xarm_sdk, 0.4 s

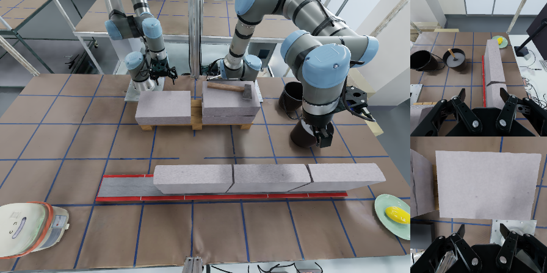R 162 -169 195, 0 2 -100, 8 -100 -2, 89. L 623 425 386, 2 51 -86, 100 0 2, 88. Camera 890 13 829, -50 5 -86, 3 100 4
right.set_servo_cartesian([162.0, -169.1, 195.2, -179.1, 0.0, 4.8])
right.set_gripper_position(850)
left.set_servo_cartesian([623.2, 424.6, 385.9, 178.5, -30.4, 91.0])
left.set_gripper_position(845)

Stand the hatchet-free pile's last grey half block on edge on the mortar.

right.set_servo_cartesian([143.5, -178.7, 175.3, -180.0, -0.1, 0.6])
left.set_servo_cartesian([623.1, 424.5, 386.0, 178.5, -30.4, 91.0])
left.set_gripper_position(850)
